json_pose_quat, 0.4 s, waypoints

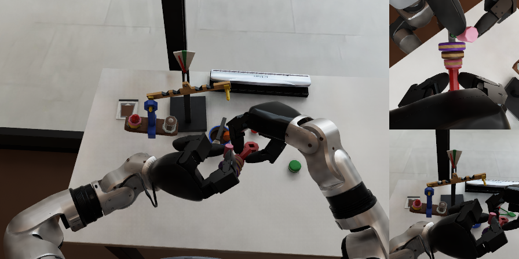R 279 -91 142, -32 41 -85, 69 71 9, 13, tips -12 68 124, -12 89 121, -48 37 56. L 252 -51 208, 60 -77 -20, -67 -63 39, 12, tips 20 76 120, 23 94 124, 51 42 48. Camera 0 -6 709, 50 1 -86, 1 -100 -1
{"right": {"position": [0.279, -0.091, 0.142], "rotation": [0.234, -0.351, -0.896, -0.139], "gripper": 0.013, "thumb": [-0.012, 0.068, 0.124], "index": [-0.012, 0.089, 0.121], "middle": [-0.048, 0.037, 0.056]}, "left": {"position": [0.252, -0.051, 0.208], "rotation": [0.387, 0.751, -0.190, 0.501], "gripper": 0.012, "thumb": [0.020, 0.076, 0.120], "index": [0.023, 0.094, 0.124], "middle": [0.051, 0.042, 0.048]}}

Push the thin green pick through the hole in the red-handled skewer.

{"right": {"position": [0.276, -0.093, 0.142], "rotation": [0.239, -0.372, -0.887, -0.134], "gripper": 0.000, "thumb": [-0.012, 0.067, 0.124], "index": [-0.012, 0.090, 0.121]}, "left": {"gripper": 0.000, "index": [0.023, 0.095, 0.125]}}
